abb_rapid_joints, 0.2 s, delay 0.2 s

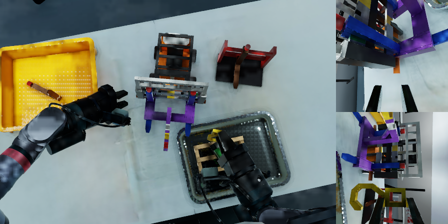R joints 0 -53 61 -132 87 57 -73, 233 -142 202, 95 25 -18, 20 -4 98, 31. L joints -58 65 -64 -85 -36 -24 56, 420 121 128, 32 -77 -55, -70 21 -69, 27. Camera 172 24 992, 20 -4 -98, -19 -98 0
T_ROB_R: MoveAbsJ [-0.3,-53.3,61.3,-131.8,87.0,57.1,-72.9], vmax, fine, tool0;
T_ROB_R: g_MoveTo 31.2;
T_ROB_L: MoveAbsJ [-57.9,65.2,-64.5,-85.1,-36.2,-23.9,56.3], vmax, fine, tool0;
T_ROB_L: g_MoveTo 27.2;

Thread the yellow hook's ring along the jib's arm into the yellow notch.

T_ROB_R: MoveAbsJ [-2.9,-39.3,75.4,-128.1,103.0,62.4,-86.1], vmax, fine, tool0;
T_ROB_R: g_MoveTo 0.0;
